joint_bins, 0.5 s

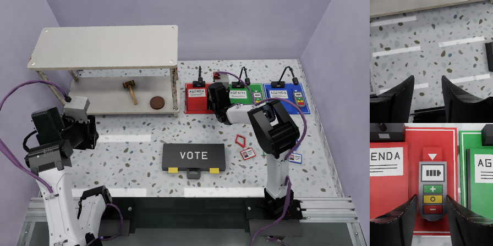R joints 28 117 64 17 23 16, 473 -126 29, 83 0 -55, 0 -100 0, 40. L joints 17 43 61 -62 18 17, 193 321 244, 74 -10 -67, -13 -99 0, 43. Camera -176 -5 964, 49 2 -87, 0 -100 -2

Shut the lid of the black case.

128 127 127 130 127 128 152 128 128 128 128 127 128 126
